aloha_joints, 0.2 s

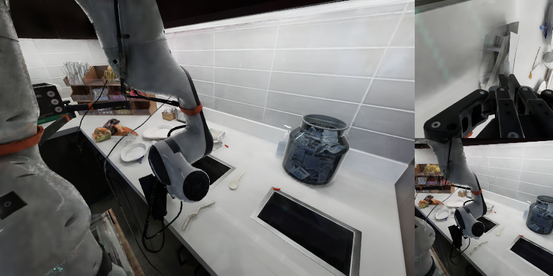R joints 18 9 -10 -163 102 127 -82, 303 191 37, 13 79 -60, 10 60 80, 8. Camera 97 -288 515, 59 64 -49, 72 -69 -2
[0.309, 0.163, -0.176, -2.845, 1.787, 2.216, -1.439, 0.09]

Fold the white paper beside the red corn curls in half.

[0.311, 0.154, -0.177, -2.857, 1.785, 2.227, -1.439, 0.00]
